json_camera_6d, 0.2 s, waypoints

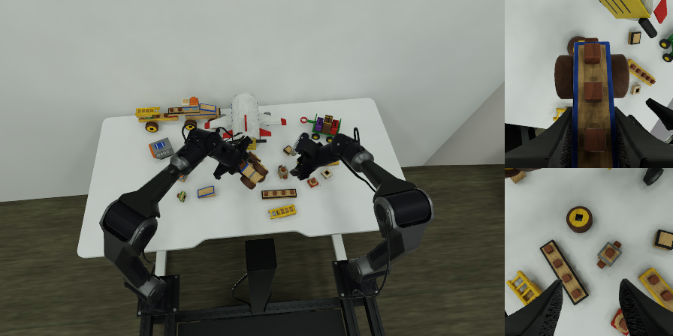R 149 -5 994, -46 25 85, 50 -72 48, 50. L -27 -13 926, 43 24 87, 67 -73 -13, 31. Camera 1007, -1 -50 -87
{"right": {"position": [0.149, -0.005, 0.994], "rotation": [-0.732, -0.648, -0.207, 0.502, -0.720, 0.480], "gripper": 0.050}, "left": {"position": [-0.027, -0.013, 0.926], "rotation": [-0.606, -0.642, 0.470, 0.671, -0.730, -0.132], "gripper": 0.031}}

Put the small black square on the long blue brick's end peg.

{"right": {"position": [0.151, -0.031, 1.029], "rotation": [-0.710, -0.680, -0.184, 0.559, -0.703, 0.440], "gripper": 0.050}, "left": {"position": [-0.027, -0.013, 0.926], "rotation": [-0.606, -0.642, 0.470, 0.671, -0.730, -0.131], "gripper": 0.000}}
